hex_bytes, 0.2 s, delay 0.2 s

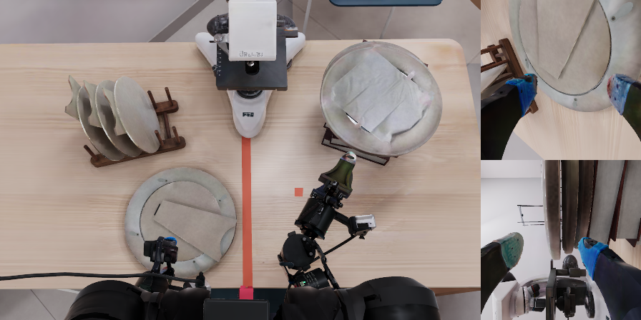R 193 834 296, 50 -1 86, 0 100 1, 51. L -148 911 133, 14 76 63, -14 65 -75, 62. Camera 998, -1 94 34, 100 1 0

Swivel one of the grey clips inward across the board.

80080080080080080072B7FC81280680080080054C
